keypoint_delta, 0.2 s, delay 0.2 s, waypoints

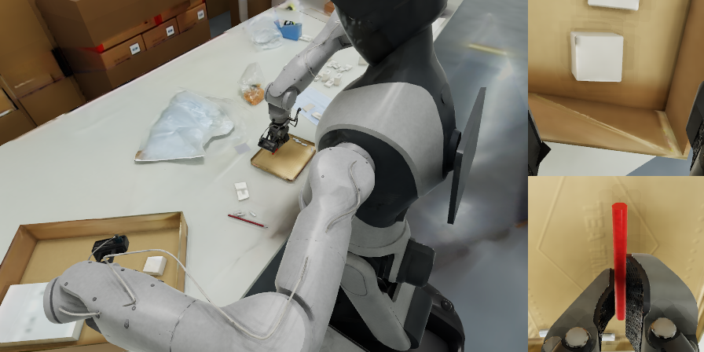R 56 826 909, 0 100 1, -84 0 55, 5. L -309 707 267, -10 93 36, 96 0 27, 79. Camera 874, 0 74 67, 100 0 0

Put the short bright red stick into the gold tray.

R501507505495501501504501496 L500500500505501500496501498
